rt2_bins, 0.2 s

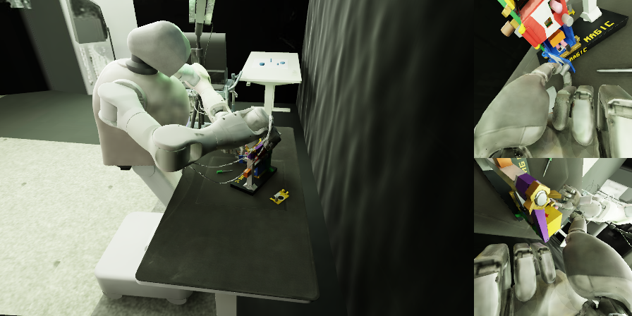R 489 -32 232, -35 46 -82, -94 -19 29, 94, tips -67 -41 197, -71 -153 196, -28 -79 96, -7 -84 89, 10 -90 78. L 405 118 58, 60 -75 -28, -40 2 -92, 10, tips -39 84 190, -39 102 190, -25 77 97, -6 79 93, 13 85 83. Camera 473 -1095 816, -6 84 -53, 100 7 0

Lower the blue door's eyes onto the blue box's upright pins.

0 128 128 128 128 128 128 0 128 128 128 128 128 128 128 128 128 128 128 128 128 128 128 127 128 128 128 128 128 255 128 128 128 128 128 128 128 128 128 128 128 128 128 128 128
